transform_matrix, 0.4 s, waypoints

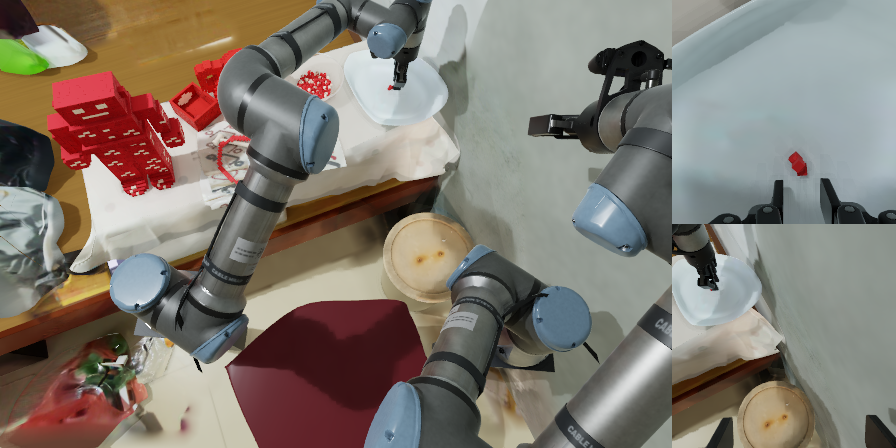R 261 -322 435, 50 0 -87, 0 -100 -1, 88. L 672 -97 34, 0 0 -100, 100 1 0, 29. Camera -172 25 1039, 37 1 -93, 8 -100 2
right matrix: 0.868 -0.002 0.497 0.261 -0.005 -1.000 0.004 -0.322 0.497 -0.006 -0.868 0.435; gripper: 0.088
left matrix: -0.005 1.000 -0.003 0.672 1.000 0.005 -0.001 -0.097 -0.001 -0.003 -1.000 0.034; gripper: 0.029

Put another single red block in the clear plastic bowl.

left matrix: 0.522 0.853 -0.004 0.667 0.853 -0.522 -0.004 -0.087 -0.006 -0.001 -1.000 0.039; gripper: 0.028
